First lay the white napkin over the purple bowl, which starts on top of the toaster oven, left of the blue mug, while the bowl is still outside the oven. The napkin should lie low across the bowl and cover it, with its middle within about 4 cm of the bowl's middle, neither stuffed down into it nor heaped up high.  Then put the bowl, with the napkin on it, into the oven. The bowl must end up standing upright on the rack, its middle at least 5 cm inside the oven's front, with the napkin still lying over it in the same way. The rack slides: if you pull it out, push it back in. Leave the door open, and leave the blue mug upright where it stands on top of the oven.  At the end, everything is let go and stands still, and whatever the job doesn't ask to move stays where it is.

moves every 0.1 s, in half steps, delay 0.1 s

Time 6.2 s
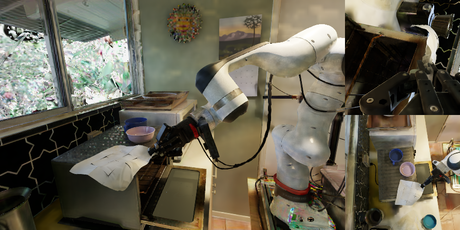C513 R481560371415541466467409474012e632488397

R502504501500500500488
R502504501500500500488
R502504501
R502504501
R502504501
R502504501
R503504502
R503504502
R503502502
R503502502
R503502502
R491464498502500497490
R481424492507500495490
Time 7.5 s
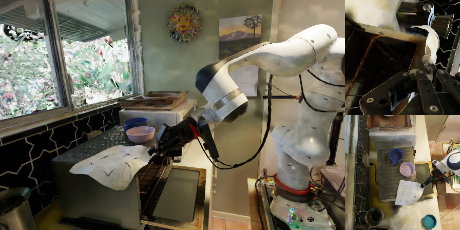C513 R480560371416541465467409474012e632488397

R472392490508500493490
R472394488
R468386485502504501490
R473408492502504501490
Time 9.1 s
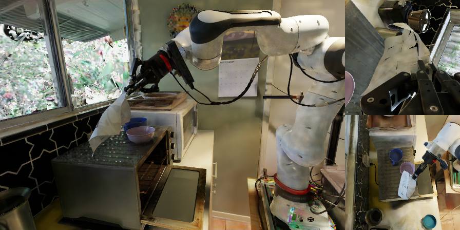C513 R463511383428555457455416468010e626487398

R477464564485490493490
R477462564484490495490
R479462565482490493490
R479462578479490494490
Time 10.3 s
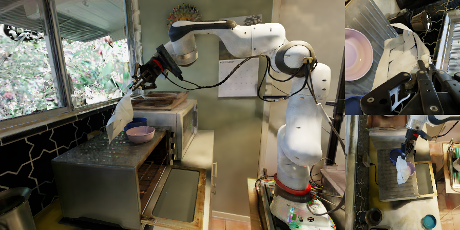C513 R460511417444552436444419483010e605488412

R482470542492496497490
R484470536494496498490
R485470529494496498490
R487470526494498498490
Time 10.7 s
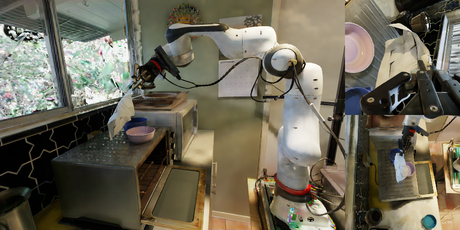C513 R459511423447550432442420485010e600490416

R489472524
R490472523497498498490
R491472521497498498490
R492472517
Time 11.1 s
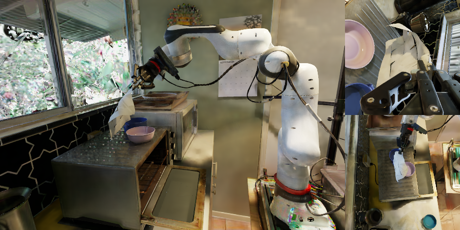C513 R458511426448549430442420486010e597491418

R490472513
R492472507
R495472503
R495472503
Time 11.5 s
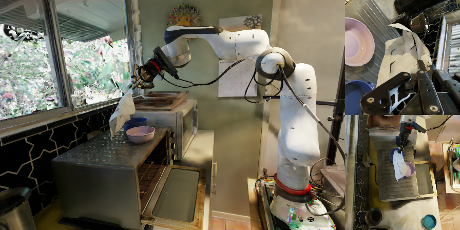C513 R457511427449549429442420486010e595492419

R495474503
R495478503
R496486502
R496494499
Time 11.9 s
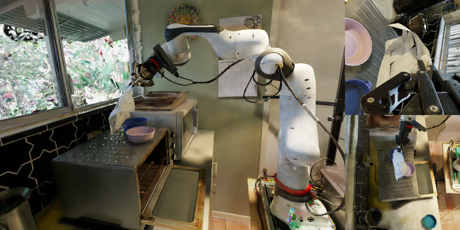C513 R457508428449549429442420487010e595492419

R497500498
R500504497
R501504498
hold
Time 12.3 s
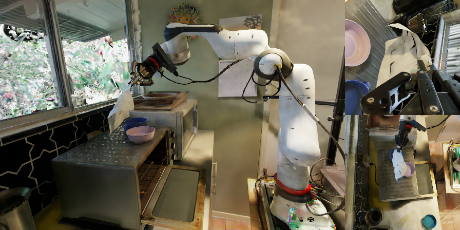C513 R457507428449549429441420487010e594492419

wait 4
R511528499
R522556497
R522556497
R539566496
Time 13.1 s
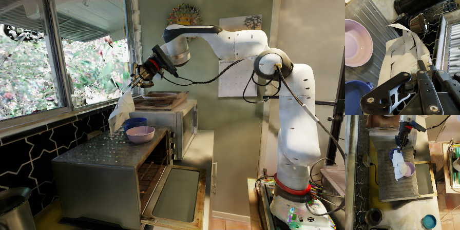C513 R457510428450549429440421487010e594492419

R552566493
R572568490
R585568486502502504491
R571548488502504504491
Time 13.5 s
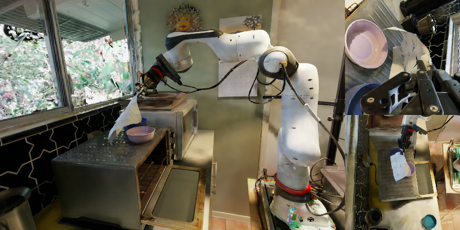C513 R463520428451550428439422487010e598491418

R571552488502504507491
R571558488502504507491
R557550489503504505491
R560560489503504505491
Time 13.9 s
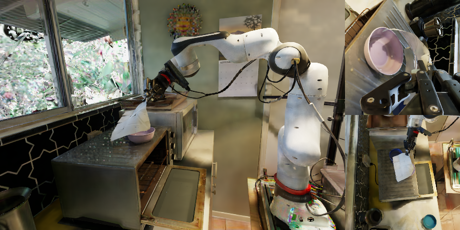C513 R471527426451549428439422487010e606488415

R557562489503504505491
R550556491502502507491
R543556494504502511491
R535552495504502514491
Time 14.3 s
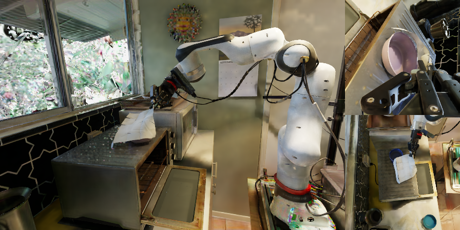C513 R478534425452549428439422487010e611487412

R528550494506502515491
R522540495504502514491
R517534495504502514491
R512530497506502515491
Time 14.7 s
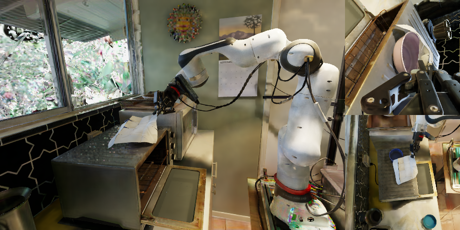C513 R481540425450548428442419486010e614487411

R511528499506502515491
R511528499504502514491
R510528497504502514491
R508528499506502512491
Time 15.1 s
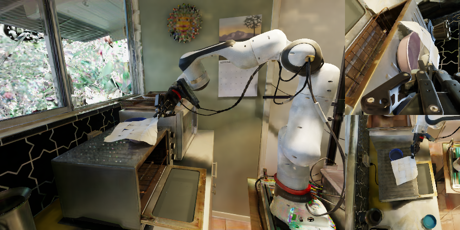C513 R481543425448546428446417485010e614487411

R508526499506502512491
R508518499505502509491
R508514499504504508491
R508510499505504507491
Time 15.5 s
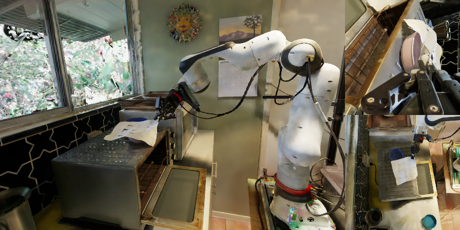C513 R481546425447545428449416485010e614487411

R508508499505504507491
R507508498505504507491
R507508498505504507491
R508508496503502505491
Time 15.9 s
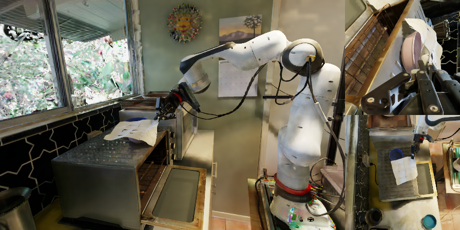C513 R482546425446545429450415484010e615487411

R507506495
R504504495
R500504497
hold
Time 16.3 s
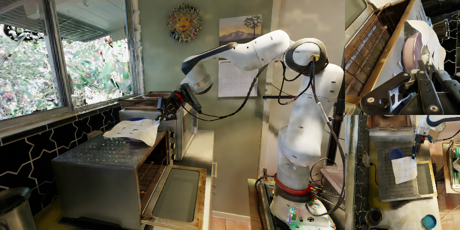C513 R483547425445545430451414484010e617487410

hold
R498502503
R498500503
R498500503
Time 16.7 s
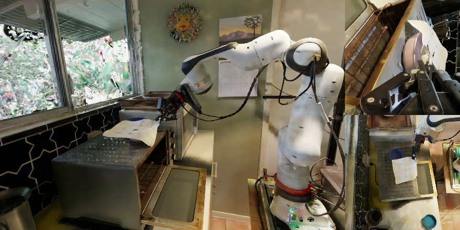C513 R483547424445545430451414483010e617487410

hold
hold
hold
hold
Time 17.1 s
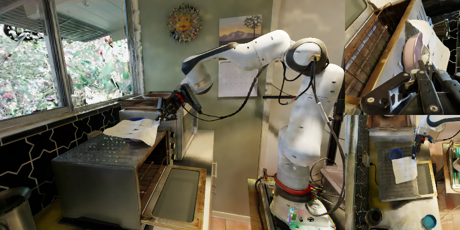C513 R483547425445545430451414483010e617487410

R497500500498500499536
R497500500498500499536
R497500500498500499534
R497498500500500500523
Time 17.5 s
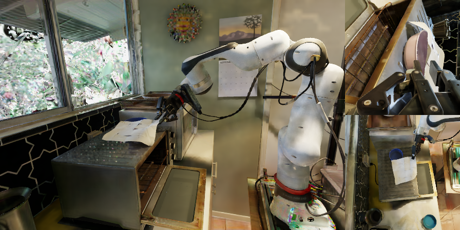C513 R483547425445545430451414484027e617487410

R497496500500500500514
R497494500
R497494500
R498494499
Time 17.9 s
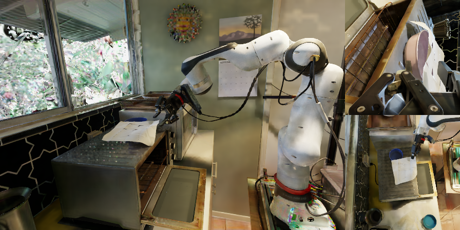C513 R483547425445545430451414484046e617487410

hold
hold
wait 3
R517486521
R533472542
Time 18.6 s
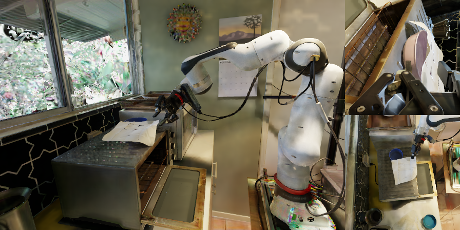C513 R482547425444545430451414483046e617487410

R534472540
R543478536503506500500
R548486526507510501500
R549502496513522503512
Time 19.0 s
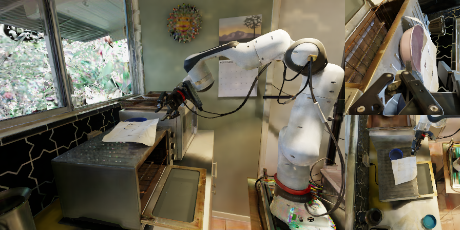C513 R484543431442543431453413486046e619487409

R551520474518536504512
R552532454521546506517
R555536441521550509508
R559538439523550510515
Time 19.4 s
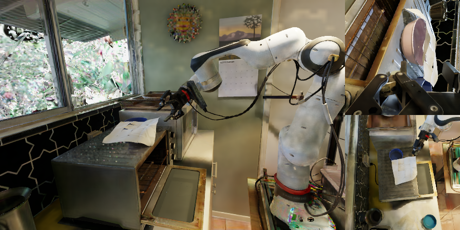C513 R486544430431546445453413487063e629488402

R562540445523552510508
R553540453523552510514
R544540458523550510508
R513534467515534507506
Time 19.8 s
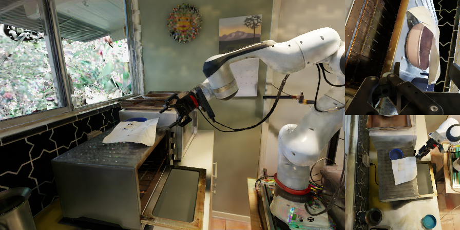C513 R489547421417546469455411490079e643492391

R490530477510520503500
R475522493507510501500
R466520504506504499500
R459516506506502499500
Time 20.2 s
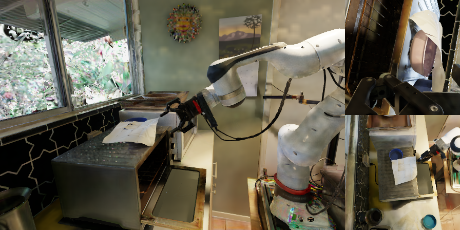C513 R488550415413545480456411492082e646493388

R459512506507502501500
R462510506507502501500
R468508502507502501500
R472508503507500501500
